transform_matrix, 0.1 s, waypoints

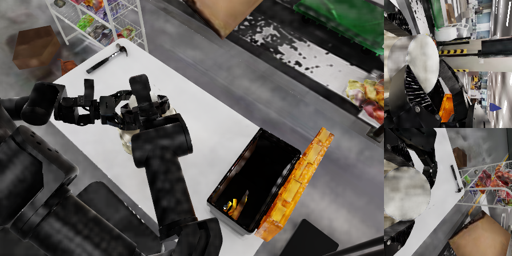R 384 -56 307, 44 70 -56, 85 -52 1, 95. L 388 -67 272, 77 -59 -23, -61 -79 0, 97. Camera 68 -534 1024, 40 34 -85, 65 -76 0
right matrix: 0.291 0.852 0.436 0.384 0.483 -0.524 0.702 -0.056 0.826 0.007 -0.563 0.307; gripper: 0.095
left matrix: 0.182 -0.607 0.773 0.388 -0.142 -0.794 -0.590 -0.067 0.973 -0.003 -0.231 0.272; gripper: 0.097

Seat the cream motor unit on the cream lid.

right matrix: 0.297 0.850 0.435 0.384 0.488 -0.527 0.696 -0.057 0.821 0.005 -0.571 0.302; gripper: 0.054
left matrix: 0.179 -0.606 0.775 0.388 -0.137 -0.796 -0.590 -0.066 0.974 -0.001 -0.225 0.269; gripper: 0.057
